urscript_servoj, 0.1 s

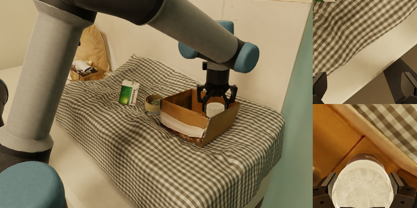R joints -186 -62 92 -117 -95 -48, 639 -172 249, -4 -7 -100, 68 -74 3, 60. L joints -203 -116 116 -90 -91 18, 332 222 453, 1 -2 -100, -65 -76 1, 85. Camera -44 -591 699, 60 64 -48, 73 -69 0
servoj([-3.2514, -1.0898, 1.5995, -2.0497, -1.6518, -0.8456]) # right
rq_move(75) # right
servoj([-3.5434, -2.0326, 2.0197, -1.5711, -1.5821, 0.3143]) # left
rq_move(0) # left

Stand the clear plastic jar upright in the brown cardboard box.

servoj([-3.2508, -1.0912, 1.5999, -2.0492, -1.6515, -0.8449]) # right
rq_move(179) # right
